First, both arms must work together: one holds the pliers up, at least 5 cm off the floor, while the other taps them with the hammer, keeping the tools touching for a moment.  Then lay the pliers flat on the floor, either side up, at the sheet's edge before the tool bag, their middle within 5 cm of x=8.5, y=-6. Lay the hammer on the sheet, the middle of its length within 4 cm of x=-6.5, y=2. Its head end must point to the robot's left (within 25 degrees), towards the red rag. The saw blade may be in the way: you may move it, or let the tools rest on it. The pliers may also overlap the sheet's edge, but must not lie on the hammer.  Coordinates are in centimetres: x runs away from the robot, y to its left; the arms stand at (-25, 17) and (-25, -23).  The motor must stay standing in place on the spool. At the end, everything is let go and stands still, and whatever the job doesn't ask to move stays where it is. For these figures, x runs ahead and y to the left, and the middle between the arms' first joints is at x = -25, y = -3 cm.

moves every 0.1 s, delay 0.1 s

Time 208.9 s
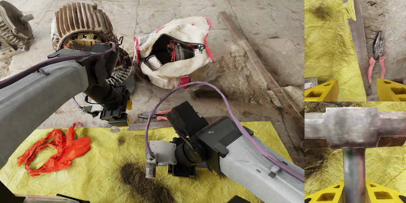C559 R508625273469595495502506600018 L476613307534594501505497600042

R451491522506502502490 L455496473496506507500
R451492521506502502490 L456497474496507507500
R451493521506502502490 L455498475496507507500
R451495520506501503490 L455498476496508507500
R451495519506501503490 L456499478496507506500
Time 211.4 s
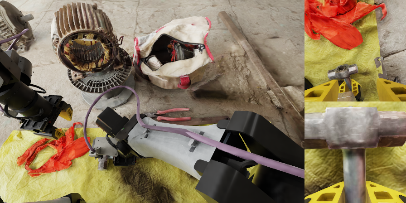C559 R469638281467594495496504600018 L431608296517598497518500598042

R498501504503501500490
R499500504
R500500503
hold
hold
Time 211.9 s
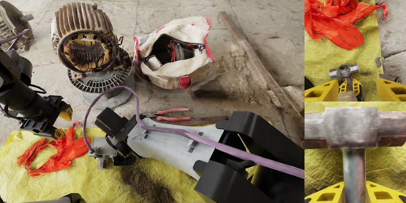C559 R468639281466594497496502600018 L431609295517598496518500598042

R500500501501501499521
R500500501501501499521
R501500501501501500518
R505502498
R506502496498500497500
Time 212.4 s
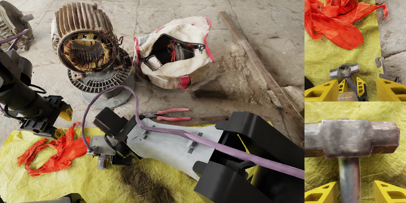C559 R467638283464593500497499600038 L431609295517598496518500598042

R507502496498500497500
R513486496498500497510
R518469497498500498510
R528450501499500499509
R534438506
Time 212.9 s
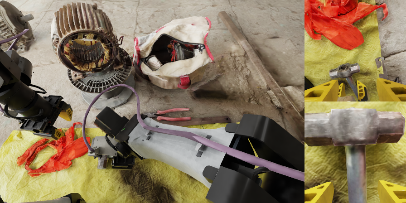C559 R470634281467594499497500600048 L431609295517598496518500598042

R545441509499499500506
R554450506497497498500
R561461504495496497505
R563465503494495497500
R549474499495494498505
